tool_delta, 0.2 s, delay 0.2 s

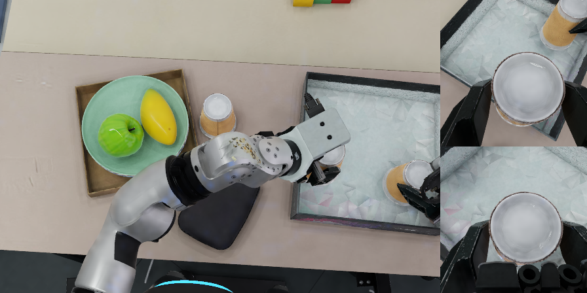R 315 808 202, -42 68 60, 83 2 56, 56. L 159 744 223, 67 69 27, 40 -4 -91, 55. Camera 911, 0 95 30, 100 0 0

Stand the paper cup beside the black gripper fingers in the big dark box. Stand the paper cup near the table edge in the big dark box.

R475504513497498501498 L495521546507501499499
